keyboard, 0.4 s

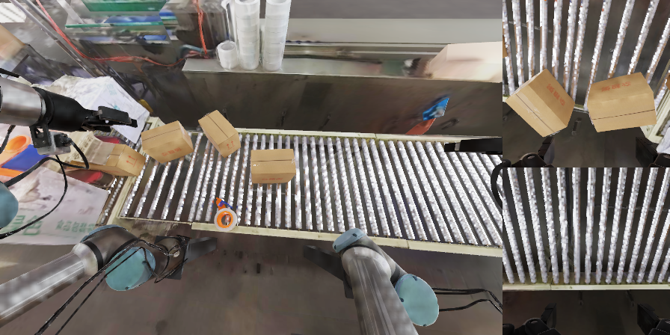R 531 337 187, 1 89 46, -100 -2 7, 88. L -402 334 285, 9 89 45, -99 13 -7, 88. Camera 740, -3 92 39, 100 4 0

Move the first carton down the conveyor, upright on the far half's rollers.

L> d63 f31 w20 k6 q12 l9
